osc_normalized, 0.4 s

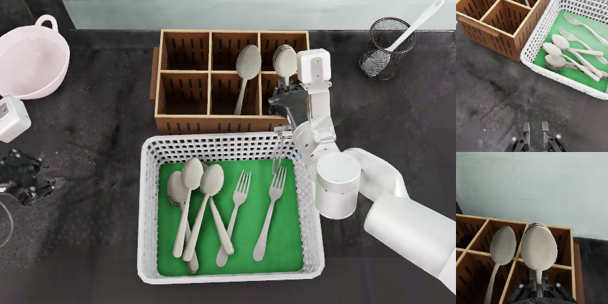R 620 -82 134, 90 21 -38, 23 -97 0, 8. L 427 291 162, 34 -55 -76, -85 -52 0, 18. Camera 152 4 873, 41 2 -91, 2 -100 -1

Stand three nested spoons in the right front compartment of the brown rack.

[-0.002, -0.002, -0.054, 0.000, 0.000, 0.000, 1.00, 0.000, 0.000, 0.000, 0.000, 0.000, 0.000, 0.47]
